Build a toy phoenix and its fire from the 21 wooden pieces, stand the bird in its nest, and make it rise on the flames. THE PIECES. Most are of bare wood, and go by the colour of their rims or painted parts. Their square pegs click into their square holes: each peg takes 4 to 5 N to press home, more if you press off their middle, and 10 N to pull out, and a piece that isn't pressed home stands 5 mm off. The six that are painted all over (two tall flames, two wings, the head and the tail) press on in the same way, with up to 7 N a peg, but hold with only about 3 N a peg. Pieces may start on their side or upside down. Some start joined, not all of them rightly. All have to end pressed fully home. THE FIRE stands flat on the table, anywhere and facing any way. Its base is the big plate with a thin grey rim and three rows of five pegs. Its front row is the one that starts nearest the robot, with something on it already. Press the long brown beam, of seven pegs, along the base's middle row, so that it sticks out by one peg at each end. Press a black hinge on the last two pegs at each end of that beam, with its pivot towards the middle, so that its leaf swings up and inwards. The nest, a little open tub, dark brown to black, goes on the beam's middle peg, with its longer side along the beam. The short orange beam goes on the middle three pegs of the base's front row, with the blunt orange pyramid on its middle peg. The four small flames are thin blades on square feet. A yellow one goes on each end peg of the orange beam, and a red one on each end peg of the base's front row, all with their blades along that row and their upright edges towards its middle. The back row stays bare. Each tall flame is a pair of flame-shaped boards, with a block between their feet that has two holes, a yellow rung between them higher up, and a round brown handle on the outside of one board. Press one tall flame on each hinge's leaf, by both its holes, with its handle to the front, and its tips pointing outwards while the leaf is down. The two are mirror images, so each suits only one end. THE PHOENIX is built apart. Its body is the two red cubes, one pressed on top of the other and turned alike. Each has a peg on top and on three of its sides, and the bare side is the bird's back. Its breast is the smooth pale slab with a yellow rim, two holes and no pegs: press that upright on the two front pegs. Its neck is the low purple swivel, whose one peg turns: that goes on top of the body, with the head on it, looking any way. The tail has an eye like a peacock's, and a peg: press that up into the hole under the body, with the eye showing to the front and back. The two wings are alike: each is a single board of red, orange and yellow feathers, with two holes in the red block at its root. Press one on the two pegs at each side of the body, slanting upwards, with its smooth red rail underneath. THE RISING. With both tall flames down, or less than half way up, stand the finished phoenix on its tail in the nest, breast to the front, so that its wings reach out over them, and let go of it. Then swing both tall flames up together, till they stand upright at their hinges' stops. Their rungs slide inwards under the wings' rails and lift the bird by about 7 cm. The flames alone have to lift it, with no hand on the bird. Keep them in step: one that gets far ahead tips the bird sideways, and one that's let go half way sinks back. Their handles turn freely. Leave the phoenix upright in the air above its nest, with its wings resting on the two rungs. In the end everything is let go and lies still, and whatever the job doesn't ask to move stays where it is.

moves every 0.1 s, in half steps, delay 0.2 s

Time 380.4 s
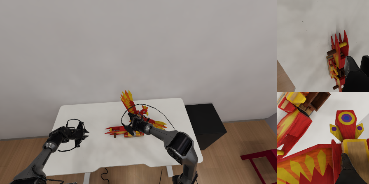C551 R493715356494579561422458547031 L414713327524590536506461592015

R495492490519464465490
R495492488519464465490
R493494485519464465490
R493496483519464465490
R495502482519464465490
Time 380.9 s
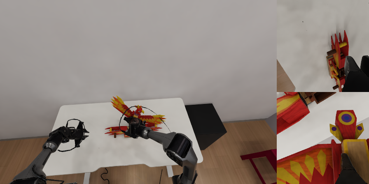C551 R489714354492573567406472520031 L414713327524590536506461592015

R497508482517464463490
R501522482513470465490
R503532484507476468490
R507538489504484472490
R511532491502488478490
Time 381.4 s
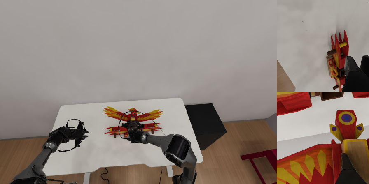C551 R487717350490570571401490496031 L414713327524590536506461592015

R510526495503494484490
R510522499503496490490
R510520499505498492490
R510520499504500494490
R510518499
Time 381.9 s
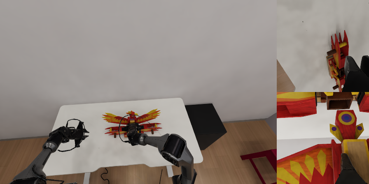C551 R487723349491571570401498490031 L414713327524590536506461592015

R508518501
R508514499
R510508499
R510502499
R510500499
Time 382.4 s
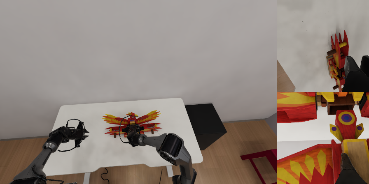C551 R487726349492571570401498490031 L414713327524590536506461592015

R510500499
R510500501
R510500501
R508498501
R506498502
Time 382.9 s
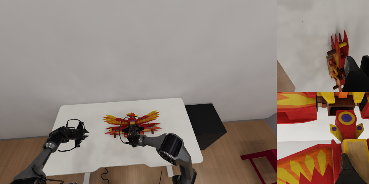C551 R487727349492570571401499489031 L414713327524590536506461592015

R504498502
hold
hold
hold
hold
